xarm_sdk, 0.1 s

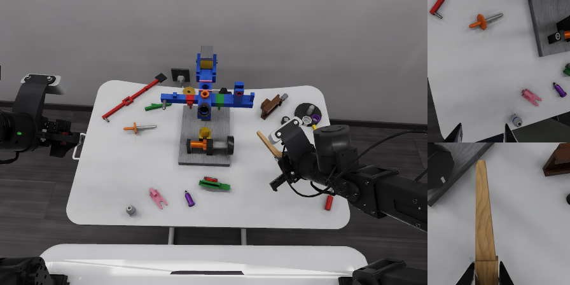R 292 -180 101, 56 34 -76, 60 -80 8, 16. L 260 263 231, 41 -28 -87, -23 -95 20, 33. Camera 0 -1 700, 48 -2 -88, 1 -100 3
right.set_servo_cartesian([292.3, -179.8, 100.8, 174.0, -40.5, 40.6])
right.set_gripper_position(153)
left.set_servo_cartesian([260.1, 263.0, 231.0, 167.3, -26.9, -7.5])
left.set_gripper_position(320)

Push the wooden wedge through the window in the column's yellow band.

right.set_servo_cartesian([283.7, -153.3, 112.9, 169.5, -45.5, 48.0])
right.set_gripper_position(0)
left.set_servo_cartesian([245.9, 239.2, 246.5, 162.8, -27.1, -10.9])
left.set_gripper_position(273)
